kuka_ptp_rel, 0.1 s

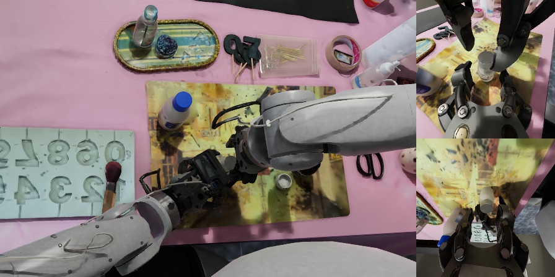R joints 10 -65 -32 -112 166 1 -63, 283 -70 92, 1 0 -100, -100 -6 -1, 51. L joints 64 -56 -6 -94 61 13 13, 272 -59 47, 50 -82 -28, -86 -52 0, 58. Camera 157 210 849, 21 -29 -93, -8 -96 28

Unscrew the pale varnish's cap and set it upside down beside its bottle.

R: PTP_REL {A1 -0.67, A2 0.14, A3 0.25, A4 0.21, A5 -0.47, A6 0.13, A7 -0.18}
R: GRIP(51.5)
L: PTP_REL {A1 0.02, A2 -0.58, A3 -0.02, A4 1.56, A5 0.14, A6 -0.88, A7 1.66}
L: GRIP(57.7)
